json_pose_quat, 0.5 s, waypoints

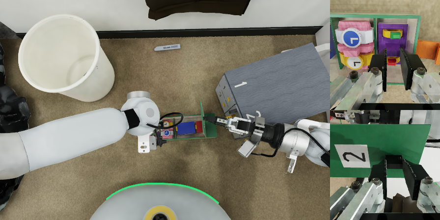R 402 -76 241, 25 96 -14, -1 14 99, 22. L 386 108 49, 0 1 -100, -9 100 1, 20. Camera 306 1 860, 19 8 -98, 3 -100 -7
{"right": {"position": [0.402, -0.076, 0.241], "rotation": [0.099, 0.079, 0.749, 0.650], "gripper": 0.022}, "left": {"position": [0.386, 0.108, 0.049], "rotation": [0.000, 0.046, -0.999, -0.003], "gripper": 0.020}}

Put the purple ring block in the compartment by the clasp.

{"right": {"position": [0.401, -0.075, 0.241], "rotation": [0.099, 0.080, 0.749, 0.651], "gripper": 0.009}, "left": {"position": [0.387, 0.109, 0.048], "rotation": [-0.004, 0.045, -0.999, -0.004], "gripper": 0.035}}
